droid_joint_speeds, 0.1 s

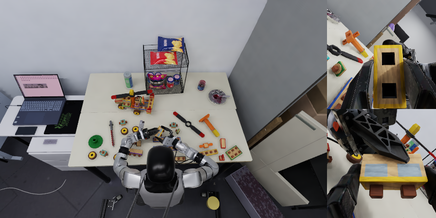R joints -32 -48 47 -22 14 4 -1, 304 8 146, 60 79 -8, 67 -45 59, 63. L joints -36 35 -18 17 -74 37 -54, 320 23 153, 26 -95 19, -69 -4 72, 31. Camera -157 8 1169, 53 -2 -85, -1 -100 2

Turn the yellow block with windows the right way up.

[0.01, 0.00, 0.02, 0.03, 0.00, -0.02, 0.00, 0.73, 0.00, -0.02, -0.02, 0.04, 0.04, -0.03, -0.05, 0.45]
